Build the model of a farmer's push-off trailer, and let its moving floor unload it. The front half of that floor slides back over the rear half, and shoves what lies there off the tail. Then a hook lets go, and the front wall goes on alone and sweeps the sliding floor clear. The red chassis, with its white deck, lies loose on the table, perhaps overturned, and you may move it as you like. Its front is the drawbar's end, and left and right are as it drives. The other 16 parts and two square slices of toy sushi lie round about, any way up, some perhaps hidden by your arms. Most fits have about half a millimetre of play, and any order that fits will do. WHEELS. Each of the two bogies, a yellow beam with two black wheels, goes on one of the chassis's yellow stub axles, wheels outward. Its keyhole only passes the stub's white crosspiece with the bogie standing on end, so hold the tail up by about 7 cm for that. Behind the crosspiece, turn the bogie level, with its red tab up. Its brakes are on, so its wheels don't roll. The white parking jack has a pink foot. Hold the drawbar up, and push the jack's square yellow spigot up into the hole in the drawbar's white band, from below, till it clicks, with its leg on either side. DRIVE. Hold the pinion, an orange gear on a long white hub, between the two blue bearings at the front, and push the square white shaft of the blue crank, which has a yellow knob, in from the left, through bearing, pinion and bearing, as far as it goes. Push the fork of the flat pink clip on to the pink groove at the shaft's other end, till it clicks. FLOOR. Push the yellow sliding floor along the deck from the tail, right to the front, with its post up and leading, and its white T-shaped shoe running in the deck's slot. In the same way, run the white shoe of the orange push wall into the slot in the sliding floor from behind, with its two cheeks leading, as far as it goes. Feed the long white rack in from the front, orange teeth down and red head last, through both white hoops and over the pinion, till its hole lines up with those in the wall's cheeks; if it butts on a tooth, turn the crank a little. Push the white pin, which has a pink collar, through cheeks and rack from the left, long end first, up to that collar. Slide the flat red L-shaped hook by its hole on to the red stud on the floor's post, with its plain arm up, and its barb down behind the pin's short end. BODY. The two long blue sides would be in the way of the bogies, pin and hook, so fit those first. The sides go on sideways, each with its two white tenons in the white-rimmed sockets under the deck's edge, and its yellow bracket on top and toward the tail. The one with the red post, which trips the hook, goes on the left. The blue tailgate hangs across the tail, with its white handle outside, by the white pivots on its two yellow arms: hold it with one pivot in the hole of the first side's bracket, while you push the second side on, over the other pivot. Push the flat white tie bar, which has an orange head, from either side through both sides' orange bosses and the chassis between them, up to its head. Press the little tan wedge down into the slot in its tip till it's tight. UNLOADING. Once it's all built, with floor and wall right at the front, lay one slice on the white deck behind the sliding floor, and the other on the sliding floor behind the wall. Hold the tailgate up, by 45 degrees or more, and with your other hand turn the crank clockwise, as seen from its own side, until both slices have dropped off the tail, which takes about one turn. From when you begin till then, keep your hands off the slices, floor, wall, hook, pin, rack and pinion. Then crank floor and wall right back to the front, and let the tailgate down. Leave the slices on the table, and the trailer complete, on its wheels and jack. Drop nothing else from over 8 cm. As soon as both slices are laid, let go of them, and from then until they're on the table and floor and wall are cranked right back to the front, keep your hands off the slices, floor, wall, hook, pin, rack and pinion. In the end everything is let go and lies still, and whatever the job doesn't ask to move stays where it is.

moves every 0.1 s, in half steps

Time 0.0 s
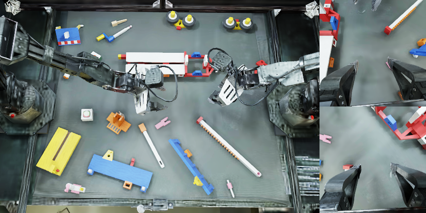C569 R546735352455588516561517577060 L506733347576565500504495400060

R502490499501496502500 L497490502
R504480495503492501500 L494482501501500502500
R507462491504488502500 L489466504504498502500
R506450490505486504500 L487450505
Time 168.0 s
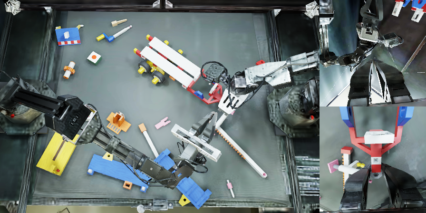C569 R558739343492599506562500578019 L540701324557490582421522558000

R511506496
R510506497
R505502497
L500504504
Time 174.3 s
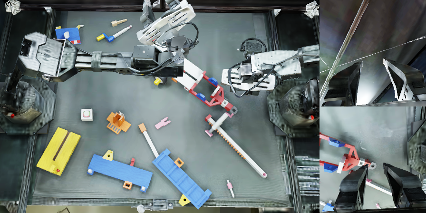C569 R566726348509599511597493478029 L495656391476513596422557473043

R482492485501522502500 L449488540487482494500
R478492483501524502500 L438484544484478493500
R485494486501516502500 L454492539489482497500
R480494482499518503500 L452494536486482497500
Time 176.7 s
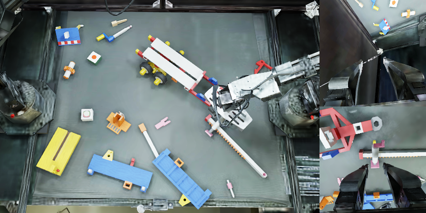C569 R548732327503600501567499426029 L448661407476591532451517415043

L570570481464528479500
L577570480467526480500
L577570477467526480500
L562558484474520488500
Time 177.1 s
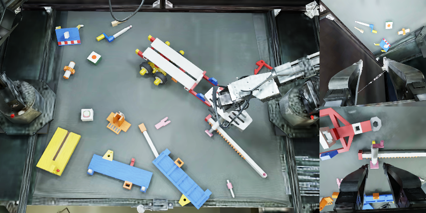C569 R549732327504600501567498426029 L459669402494598519441512420043

L564560483475518489500
L571566479473518486500
L568560481476516487500
L570564477474516488500
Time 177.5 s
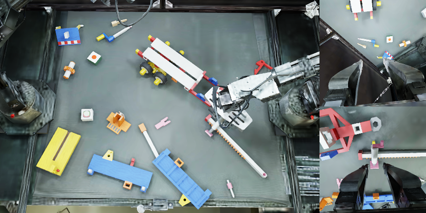C569 R549732327504600501567498426029 L468674399505600508435510425043

L574564472473518486500
L572564473474516488500
L573562470475514485500
L578562467474514483500
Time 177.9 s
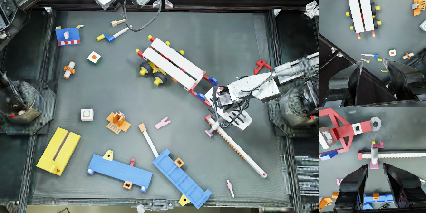C569 R549732327504600501567498426029 L477679394515599498430509429043

L577562466474514483500
L577560461472512484500
L581560456471512482500
L581560456473512481500
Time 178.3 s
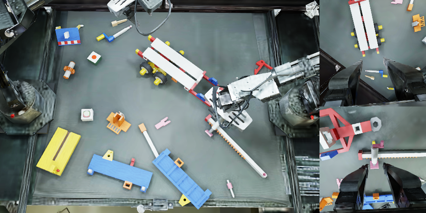C569 R549732327504600501567498426029 L490686388528595483427509432043

L582558451473510481500
L582558451471508482500
L583560448471506482500
L559548462478504490500
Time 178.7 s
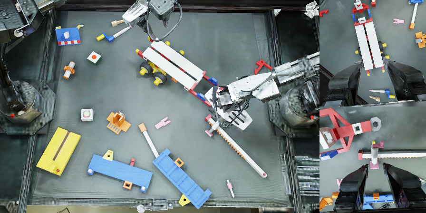C569 R549732327504600501567498426029 L502691382538588471426510433043

L557548463478502490500
L565552461476500487500
L577558454472500484500
L560550460477502488500
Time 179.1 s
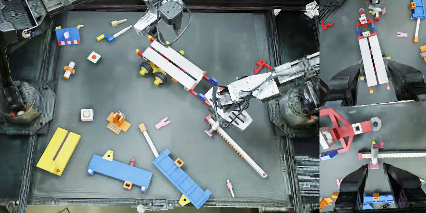C569 R549732327504600501567498426029 L511695376546580462428509432043

L558552461478498490500
L564556459475496489500
L575562453473494486500
L556552462479496492500
